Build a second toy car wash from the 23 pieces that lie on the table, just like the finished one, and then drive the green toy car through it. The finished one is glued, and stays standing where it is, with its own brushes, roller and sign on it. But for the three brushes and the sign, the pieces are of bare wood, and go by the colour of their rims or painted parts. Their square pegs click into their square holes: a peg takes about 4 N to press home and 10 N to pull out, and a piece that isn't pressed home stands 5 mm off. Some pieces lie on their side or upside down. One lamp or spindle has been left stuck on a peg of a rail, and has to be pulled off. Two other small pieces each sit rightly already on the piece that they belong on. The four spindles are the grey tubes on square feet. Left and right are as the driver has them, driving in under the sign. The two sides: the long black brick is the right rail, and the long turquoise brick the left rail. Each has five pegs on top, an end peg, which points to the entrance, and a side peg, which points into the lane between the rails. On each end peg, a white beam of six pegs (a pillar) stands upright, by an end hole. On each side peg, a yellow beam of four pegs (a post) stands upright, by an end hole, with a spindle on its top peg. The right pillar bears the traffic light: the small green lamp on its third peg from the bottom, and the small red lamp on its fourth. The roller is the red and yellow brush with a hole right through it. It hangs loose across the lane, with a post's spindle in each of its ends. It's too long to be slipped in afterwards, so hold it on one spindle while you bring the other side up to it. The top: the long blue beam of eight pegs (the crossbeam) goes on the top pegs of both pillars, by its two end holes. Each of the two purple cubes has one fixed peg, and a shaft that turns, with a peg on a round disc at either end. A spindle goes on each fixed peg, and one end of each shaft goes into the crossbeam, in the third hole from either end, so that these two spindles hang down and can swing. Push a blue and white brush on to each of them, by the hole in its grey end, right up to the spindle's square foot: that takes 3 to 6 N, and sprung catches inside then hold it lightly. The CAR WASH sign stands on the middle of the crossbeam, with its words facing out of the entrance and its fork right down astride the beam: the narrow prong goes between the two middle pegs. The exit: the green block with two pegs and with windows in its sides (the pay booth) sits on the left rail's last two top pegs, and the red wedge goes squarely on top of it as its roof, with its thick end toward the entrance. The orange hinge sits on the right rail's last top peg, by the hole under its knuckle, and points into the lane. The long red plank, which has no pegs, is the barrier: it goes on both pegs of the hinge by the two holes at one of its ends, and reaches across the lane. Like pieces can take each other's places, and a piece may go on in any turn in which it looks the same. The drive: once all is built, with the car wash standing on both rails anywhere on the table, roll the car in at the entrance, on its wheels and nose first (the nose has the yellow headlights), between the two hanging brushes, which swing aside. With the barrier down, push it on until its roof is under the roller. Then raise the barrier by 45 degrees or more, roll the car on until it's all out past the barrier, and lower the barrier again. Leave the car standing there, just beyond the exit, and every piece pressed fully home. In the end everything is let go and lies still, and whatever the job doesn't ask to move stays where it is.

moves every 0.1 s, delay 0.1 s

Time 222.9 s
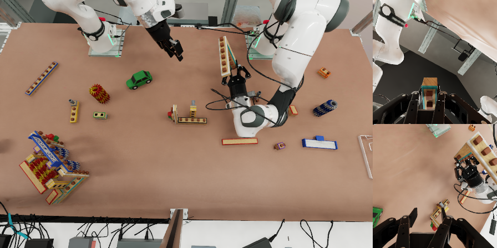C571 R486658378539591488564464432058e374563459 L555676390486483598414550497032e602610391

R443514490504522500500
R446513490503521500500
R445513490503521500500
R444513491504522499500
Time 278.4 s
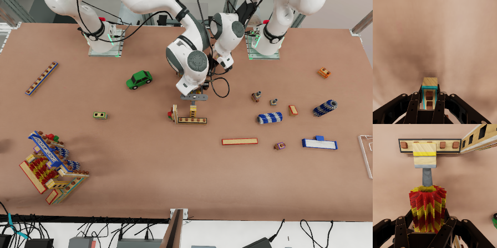C571 R509711371500597524400500503070e423601427 L523730409467595502498501400032e591575438

R500501496 L499501498
R500500497 L499501498
R500500497 L499501498
R500500497 L499501498
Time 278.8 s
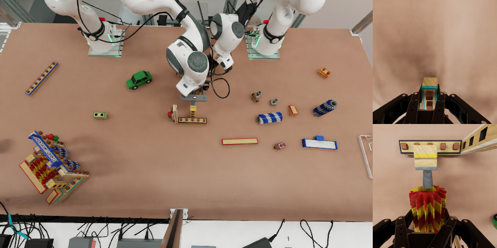C571 R509711370500597524400499503070e423601427 L523730409467595502498501400032e590575438

R500500497
R500500497 L500501498
R500500498 L500501498
R501500498 L500500498
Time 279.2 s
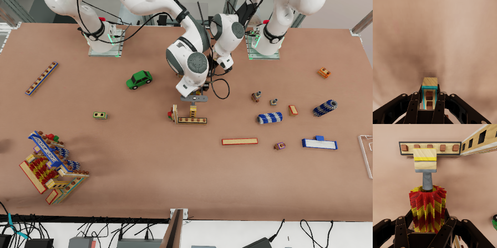C571 R508711369500597524400500503070e423602426 L523730408467595502498501400032e590575437

R501500498 L499501497
R501500497 L499501496
R501500496 L499501494
R501500495 L499501493
